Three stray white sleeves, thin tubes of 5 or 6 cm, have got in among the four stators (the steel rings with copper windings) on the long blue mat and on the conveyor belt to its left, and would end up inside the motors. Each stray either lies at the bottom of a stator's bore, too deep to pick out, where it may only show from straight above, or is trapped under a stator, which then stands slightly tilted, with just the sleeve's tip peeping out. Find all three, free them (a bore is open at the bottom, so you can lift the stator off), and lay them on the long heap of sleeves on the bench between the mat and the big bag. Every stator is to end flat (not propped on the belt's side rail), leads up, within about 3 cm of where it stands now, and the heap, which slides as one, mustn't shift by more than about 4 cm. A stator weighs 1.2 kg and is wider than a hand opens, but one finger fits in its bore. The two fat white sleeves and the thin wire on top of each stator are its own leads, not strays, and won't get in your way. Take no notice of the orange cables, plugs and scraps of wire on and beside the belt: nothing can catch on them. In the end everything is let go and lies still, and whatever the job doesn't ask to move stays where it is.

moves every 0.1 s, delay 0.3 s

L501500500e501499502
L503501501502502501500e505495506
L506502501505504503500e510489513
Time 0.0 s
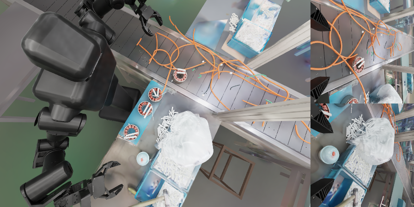C580 R463649186581556515519500402094e360655218 L507651398567558453442501419095e391642418

L509504501507506504500e516484519
L512505501508507505500e521479523
L515507500510509506500e528474526
L518508498512511507500e535470527
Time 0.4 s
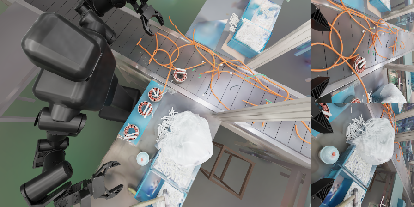C580 R463649186581556515519500402094e360655218 L509652399563562453438504422095e396638422

L520509495513512508500e543467526
L523511491514513509500e549466523
L525513487515514509500e556465518
L526515482515515509500e560466512
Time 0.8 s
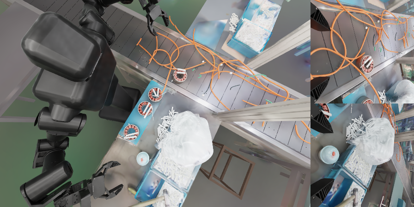C580 R463649186581556515519500402094e360655218 L517654398550575456426510433095e409627432

L525518478515516509500e564468505
L525521473515516509500e566471498
L523523468515517509500e568475490
L521525463514517509500e568480483
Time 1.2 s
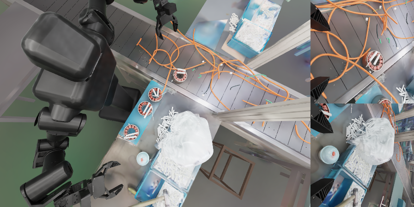C580 R463649186581556515519500402094e360655218 L528659391532588466413513453095e433614437

L519526460514517508500e565486476
L515527458513516506500e561490471
L510528456512516506500e555494467
L507527457510515505500e549498465
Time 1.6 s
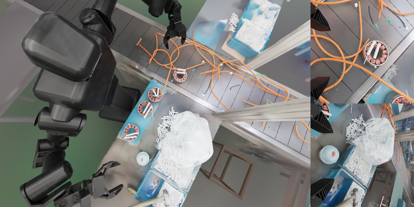C580 R463649186581556515519500402094e360655218 L537668376514597479403510478095e459605431

L503526458509514505500e543502465
L500524462508512504500e536504466
L498522466507510503500e529505469
L497518473505508503500e522505474
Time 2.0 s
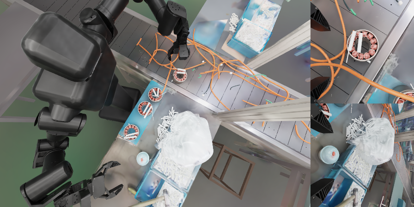C580 R463649186581556515519500402094e360655218 L541678358505600492400505501095e479603419

L497513480503506502500e515504481
L499508489502503501500e508502489
L500504496e504501495
hold
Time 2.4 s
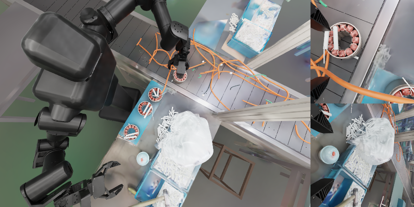C580 R463649186581556515519500402094e360655218 L540685346501600499401501514095e489605409

hold
hold
hold
hold
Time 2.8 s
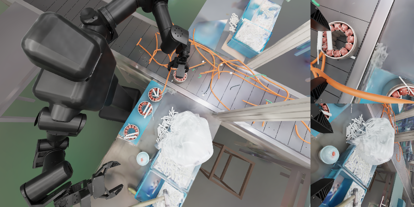C580 R463649186581556515519500402094e360655218 L540686345500600500401500515095e491605407

hold
L499506500500500500460
L498512501500500500460
L497512501500500500460
L498512500500500500474
L499513500500500500491
L499515500
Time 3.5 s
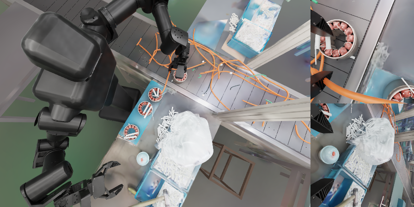C580 R463649186581556515519500402094e360655218 L539689345500600500401500515060e491607406

L500515500
L499514499
L499513499
L499512499
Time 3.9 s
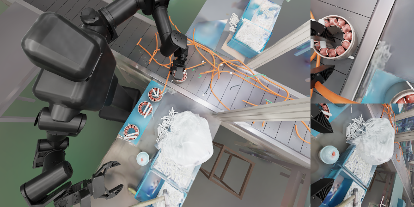C580 R463649186581556515519500402094e360655218 L539695346501600500401501515051e491609406

L500511500
L500508500
L500507499500500501490
L500507499500501500490
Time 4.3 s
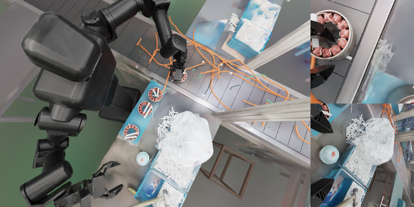C580 R463649186581556515519500402094e360655218 L539699346501600500401501515051e491611405

L499506499500501500492
L499503500500500500460
L500501500500500500460
L500500500500500500468
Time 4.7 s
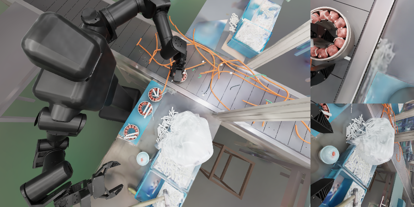C580 R463649186581556515519500402094e360655218 L539702345500600500401500515042e492613405

L500500500499500500469
L500500499499500500469
L500500499500500500469
L500495500
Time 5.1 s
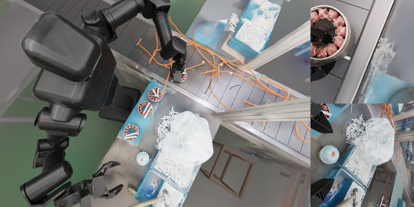C580 R463649186581556515519500402094e360655218 L539702345500600500401500515032e492613405

L500489500
L500484499
L505480498
L507482498
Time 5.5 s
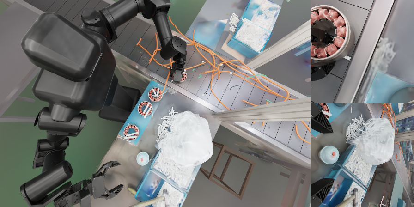C580 R463649186581556515519500402094e360655218 L538702346498600501401498515032e491612405

L507488498
L506492498
L506493498
L506493498
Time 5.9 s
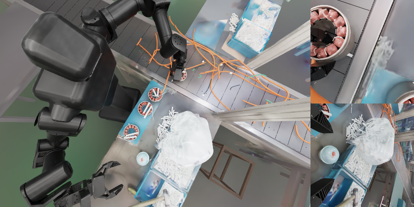C580 R463649186581556515519500402094e360655218 L538698346498600501401498515032e491611405

L506493498
L504495498
L503497498
L502498499
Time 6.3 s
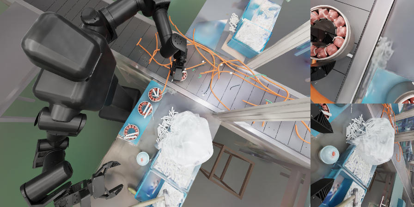C580 R463649186581556515519500402094e360655218 L538697346499600501401499515032e491610406

hold
hold
hold
hold
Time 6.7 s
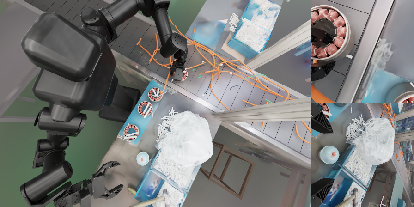C580 R463649186581556515519500402094e360655218 L539696345500600500401500515032e491610406

L499500507e496500506
L496500525e485500521
L490501547e470500536
L482502560e459500544
L475503560e453500543
L474502549e457500534
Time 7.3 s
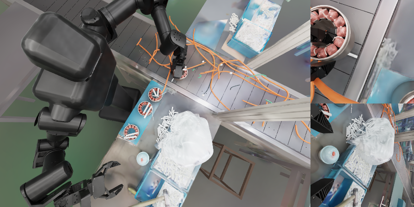C580 R463649186581556515519500402094e360655218 L538696355501600500401501515032e485610413

L480502530e470500521
L489501511e487500508
L495501500
L497502499
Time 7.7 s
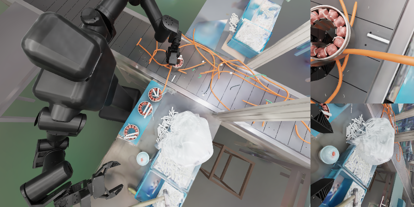C580 R463649186581556515519500402094e360655218 L530696375500600500401500514032e471610425

L497502500
L498502500
L498501500
hold
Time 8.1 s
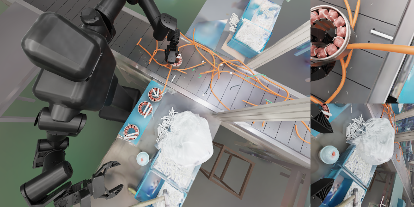C580 R463649186581556515519500402094e360655218 L529696375500600500401500515032e469610427

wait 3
L500506500
L500512500
L499516500
L499516500
L500513500
L500508500
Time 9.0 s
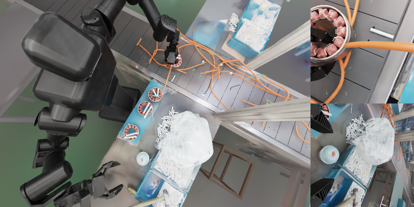C580 R463649186581556515519500402094e360655218 L529700375500600500401500515032e469611427

L500506500
L499505500500500501514
L498503501500500501511
L498502501500500501510
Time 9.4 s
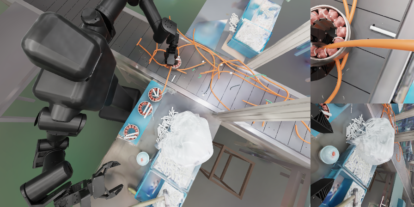C580 R463649186581556515519500402094e360655218 L529703375501600500401501515031e470611426

L497503501
L497504501
L497504501
L496503500
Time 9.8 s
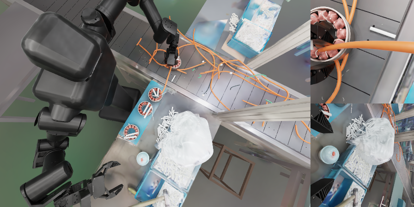C580 R463649186581556515519500402094e360655218 L530703375501600500401501515041e470612426

L497496500500500501509
L498490500500500500509
L501485500500500499507
L501484500
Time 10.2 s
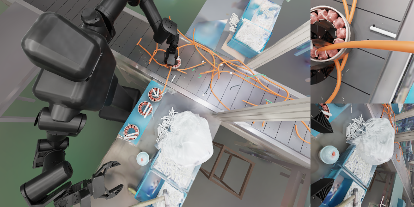C580 R463649186581556515519500402094e360655218 L529703375499600500401499515043e470611426

L502484500
L501486500
L501485500
L501485500
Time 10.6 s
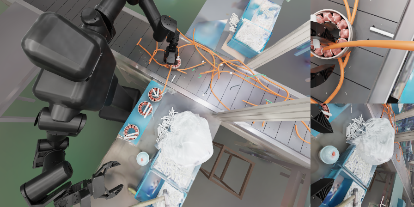C580 R463649186581556515519500402094e360655218 L529697375500600500401500515050e469610427

L502484500
L502484500
L502484500
L501486500
